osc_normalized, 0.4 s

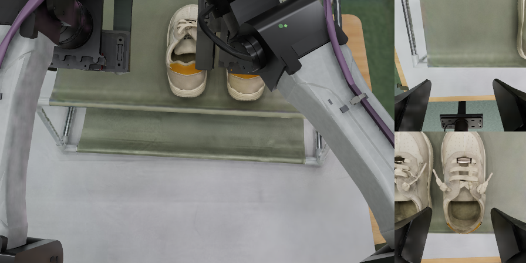R 412 -22 257, 65 -2 -76, -6 -100 -2, 83. L 378 197 290, 47 1 -88, -5 -100 -4, 86. Camera 2 28 864, 43 2 -90, 1 -100 -2

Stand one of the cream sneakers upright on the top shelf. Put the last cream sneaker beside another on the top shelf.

[-0.104, 0.015, 0.265, 0.017, -0.015, -0.008, -0.89, 0.000, 0.000, 0.000, 0.000, 0.000, 0.000, -0.99]
